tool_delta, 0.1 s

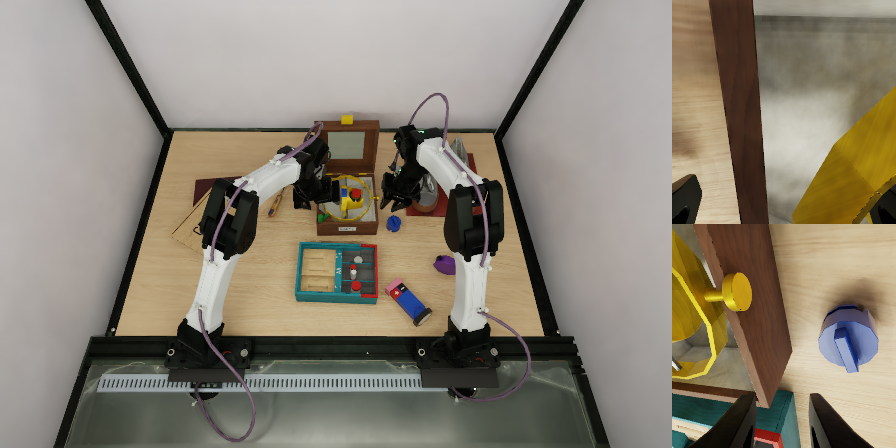R 153 859 559, -30 95 -12, 95 29 -15, 28. L -32 917 605, 31 95 9, 95 -31 0, 89. Camera 961, 1 86 50, 100 -1 0

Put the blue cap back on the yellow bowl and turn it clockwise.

R503518500483517475500 L500500500500500500501
